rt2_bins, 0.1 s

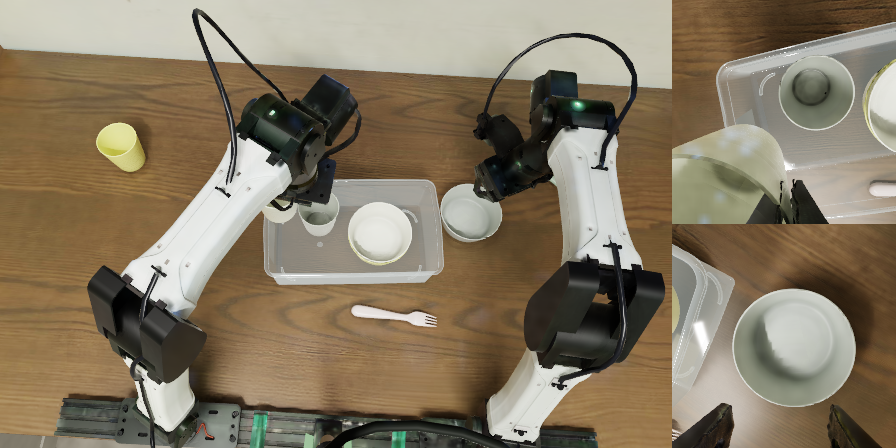R 412 -249 162, 12 18 -98, 52 -85 -10, 46. L 351 73 221, 23 5 -97, -11 -99 -8, 7. Camera 23 6 907, 37 1 -93, 6 -100 2

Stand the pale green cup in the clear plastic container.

0 133 116 122 129 137 132 127 121 120 115 128 128 129 255
